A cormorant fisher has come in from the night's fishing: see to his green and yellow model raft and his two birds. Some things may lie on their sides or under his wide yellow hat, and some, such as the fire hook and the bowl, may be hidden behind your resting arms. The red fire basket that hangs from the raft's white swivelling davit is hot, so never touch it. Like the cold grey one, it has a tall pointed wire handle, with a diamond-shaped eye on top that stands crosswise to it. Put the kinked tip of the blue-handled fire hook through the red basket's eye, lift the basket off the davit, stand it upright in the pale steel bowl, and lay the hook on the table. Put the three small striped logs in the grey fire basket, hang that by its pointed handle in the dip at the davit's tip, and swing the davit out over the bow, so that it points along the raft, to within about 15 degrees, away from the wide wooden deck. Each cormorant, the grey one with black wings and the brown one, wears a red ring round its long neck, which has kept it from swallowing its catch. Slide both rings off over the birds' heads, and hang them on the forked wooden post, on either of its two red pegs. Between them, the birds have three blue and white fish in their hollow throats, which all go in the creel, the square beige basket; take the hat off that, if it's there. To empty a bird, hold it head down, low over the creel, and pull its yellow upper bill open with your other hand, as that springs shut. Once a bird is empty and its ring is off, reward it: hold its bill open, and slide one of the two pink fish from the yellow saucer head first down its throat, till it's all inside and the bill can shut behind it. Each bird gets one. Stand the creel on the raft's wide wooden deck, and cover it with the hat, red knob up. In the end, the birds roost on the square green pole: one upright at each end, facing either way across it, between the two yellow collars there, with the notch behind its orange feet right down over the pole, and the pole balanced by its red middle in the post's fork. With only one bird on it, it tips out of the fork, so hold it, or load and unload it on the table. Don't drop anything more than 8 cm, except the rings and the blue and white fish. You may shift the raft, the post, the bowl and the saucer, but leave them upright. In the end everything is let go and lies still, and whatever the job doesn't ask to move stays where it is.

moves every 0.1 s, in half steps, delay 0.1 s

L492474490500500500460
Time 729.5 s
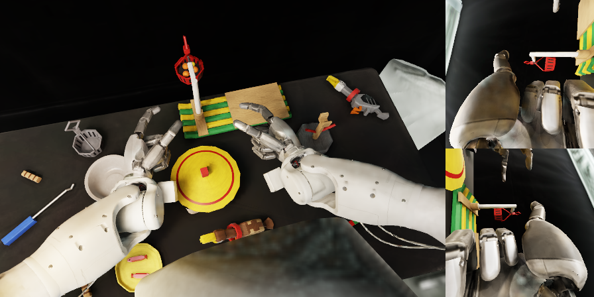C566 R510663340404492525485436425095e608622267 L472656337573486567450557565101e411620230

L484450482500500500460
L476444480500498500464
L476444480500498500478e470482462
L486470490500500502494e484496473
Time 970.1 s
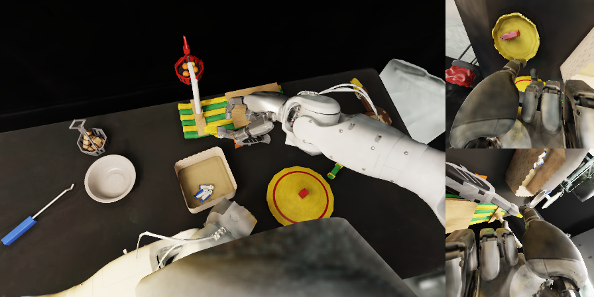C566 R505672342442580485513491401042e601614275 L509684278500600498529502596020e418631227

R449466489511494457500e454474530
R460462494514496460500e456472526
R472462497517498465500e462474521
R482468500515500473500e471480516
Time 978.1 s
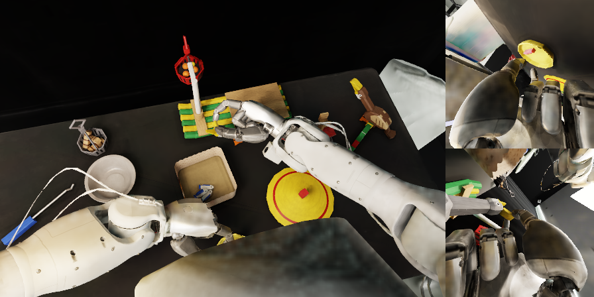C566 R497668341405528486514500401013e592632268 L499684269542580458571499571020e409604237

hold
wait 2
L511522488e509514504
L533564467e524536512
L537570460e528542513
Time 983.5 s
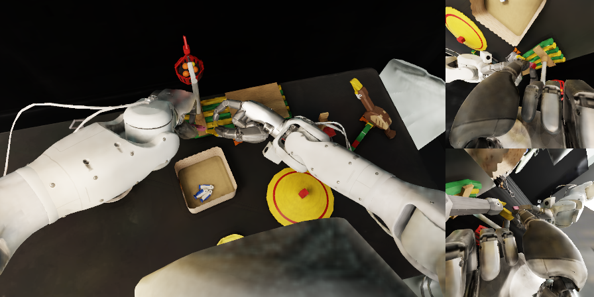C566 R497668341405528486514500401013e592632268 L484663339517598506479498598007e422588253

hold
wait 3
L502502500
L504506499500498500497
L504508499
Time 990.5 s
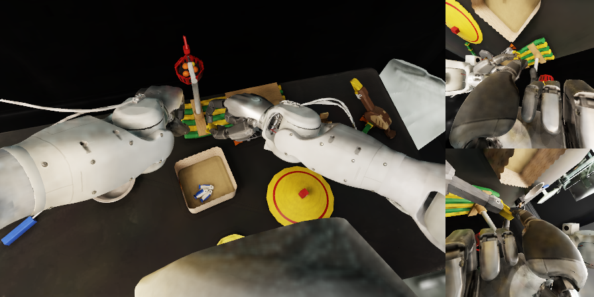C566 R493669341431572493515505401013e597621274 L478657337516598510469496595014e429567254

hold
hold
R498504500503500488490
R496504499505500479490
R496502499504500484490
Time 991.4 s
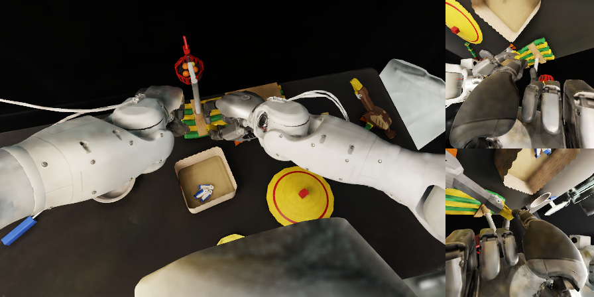C566 R492670340448585497516507401013e595617277 L478657337516598510469496595014e429567254

R496506499506500477490
R496502499504500484490
R496504499504500484490
R496506499506500477490
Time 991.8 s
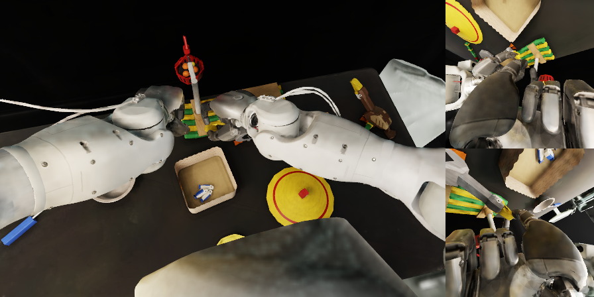C566 R492671340459591500516508402013e592615279 L478657337516598510469496595014e429567254

R496504499504500484490
R498500500
hold
hold
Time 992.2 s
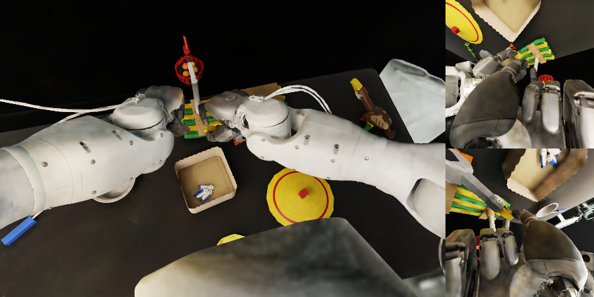C566 R491672340468595502517508402013e590613280 L478657337516598510469496595014e429567254

hold
R500500500500500500540
R500500500500500500540
R500500500500500500529
R500500500500500500506
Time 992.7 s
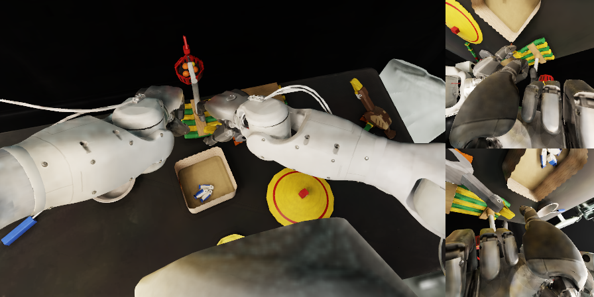C566 R491672340468595502517508402046e590613280 L478657337516598510469496595014e429567254

hold
hold
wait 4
R504480499
R509458498
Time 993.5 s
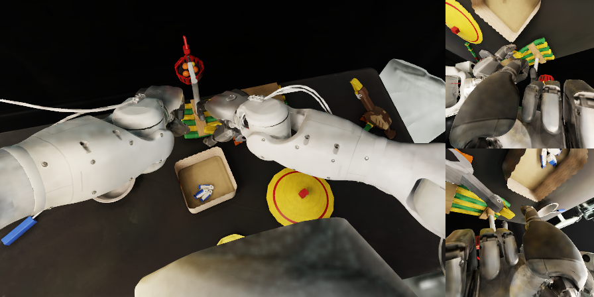C566 R491671340468595502517508402049e590613280 L478657337516598510469496595014e429567254

R525448506
R539446510
R525468506
R506492501
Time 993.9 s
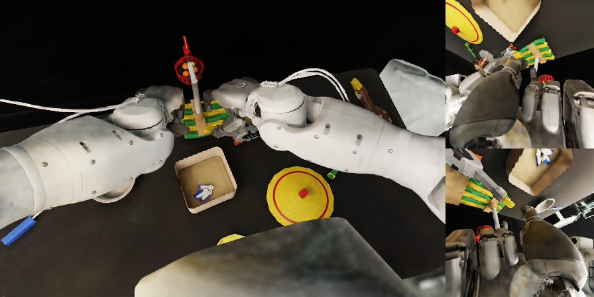C566 R497661341468595502517508402049e595609280 L478657337516598510469496595014e429567254

hold
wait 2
R503508503e500502500
R516524510495498503500e505504497
R533542516492496506500e510508492
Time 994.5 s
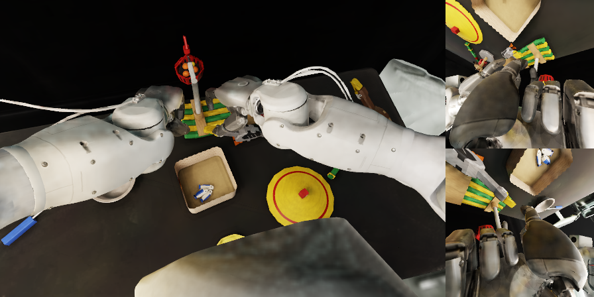C566 R498662342467594501517508402049e596609280 L478657337516598510469496595014e429567254

R551556521492496506500e515512489
R563564522492494506500e515514487
R567562519492494508500e515512487
R565554514492494506500e515510489
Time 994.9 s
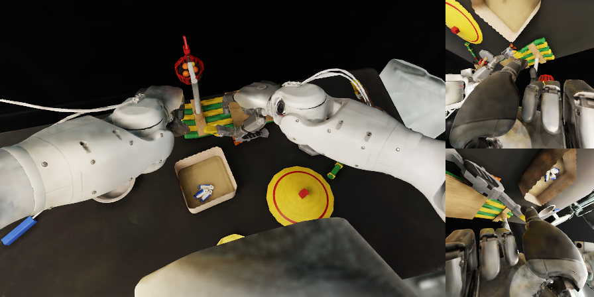C566 R509674346462592494521502402049e599611278 L478657337516598510469496595014e429567254

R555544510495496505500e511510490
R534526504e508506494
R514510501e505502497
hold
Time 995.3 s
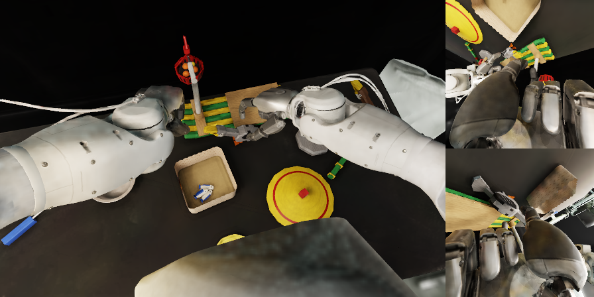C566 R518681347460591490524500403049e601613276 L478657337516598510469496595014e429567254

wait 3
R494514499e491508502
R482542498e475520502
R479546495e470522503
R487522495e487512501
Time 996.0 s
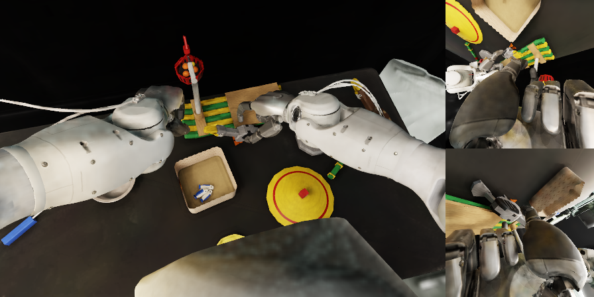C566 R517687347459591490523500403049e599615276 L478657337516598510469496595014e429567254

R496504499
hold
hold
hold
R500500500500498500460
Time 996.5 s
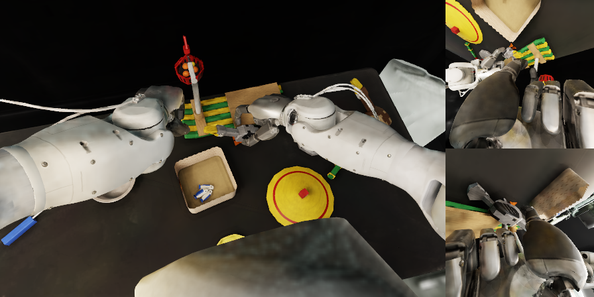C566 R516688347459591490523500403049e597616276 L478657337516598510469496595014e429567254

R500500500500498500460
R500500500500500500476
R500500500500500500476
R500500500500500500476
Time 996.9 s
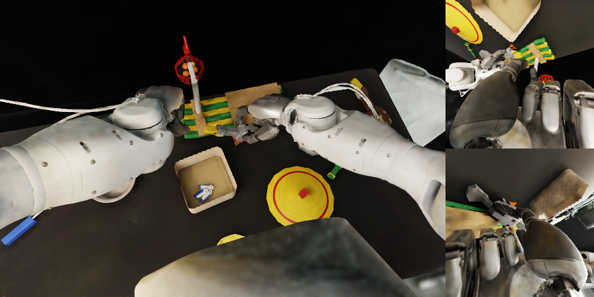C566 R516688347460591490524500403027e597616276 L478657337516598510469496595014e429567254

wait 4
R505474497
R512450495
R542438488
R566436475
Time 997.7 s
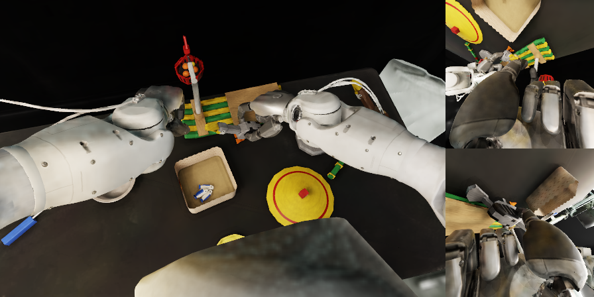C566 R518681345460591490525500403027e602613275 L478657337516598510469496595014e429567254

R577434474
R575434473
R575436473
R573436471
